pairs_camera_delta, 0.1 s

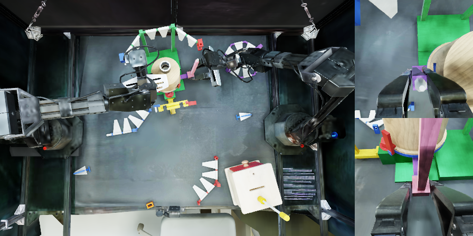R 56 -177 830, -87 20 44, -19 -98 8, 23. L -119 -141 745, -14 -45 88, 98 -21 4, 14. Camera 857, 2 -9 -100

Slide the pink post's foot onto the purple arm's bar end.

R: position x=+1 y=+2 z=-1 rotation rx=+0.2 ry=-0.2 rz=-0.2 grip=-23 | L: grip=-1
